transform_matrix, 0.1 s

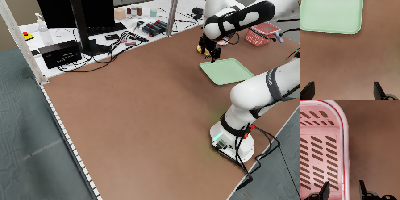R 531 -790 161, -3 2 -100, 99 -17 -4, 49. L 338 351 253, -7 -30 -95, -97 25 0, 89. Camera -44 1165 767, 47 -48 -75, -63 -77 10
right matrix: 0.169 0.985 -0.035 0.531 0.986 -0.168 0.018 -0.790 0.012 -0.037 -0.999 0.161; gripper: 0.049
left matrix: -0.234 -0.969 -0.074 0.338 -0.921 0.246 -0.304 0.351 0.312 -0.003 -0.950 0.253; gripper: 0.089

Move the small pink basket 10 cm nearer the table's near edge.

right matrix: 0.176 0.984 -0.005 0.533 0.984 -0.176 0.003 -0.792 0.002 -0.006 -1.000 0.139; gripper: 0.050
left matrix: -0.235 -0.969 -0.073 0.338 -0.920 0.246 -0.304 0.351 0.313 -0.004 -0.950 0.253
